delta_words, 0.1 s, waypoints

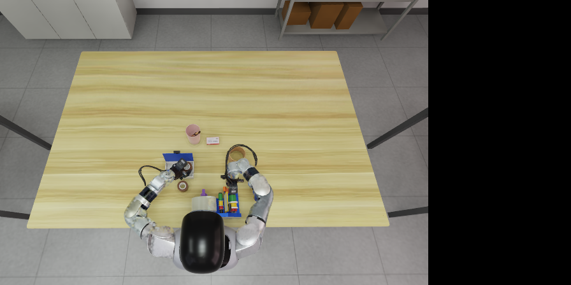R 86 1069 242, 0 98 -18, 100 1 6, 20. L -135 1048 324, 42 74 52, -78 0 63, 52. Camera 1101, 0 92 40, 100 0 0

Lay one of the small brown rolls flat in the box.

R right 0 tipaway 0 open 13 L left 3 down 16 near 2 tipnear 1 open 12
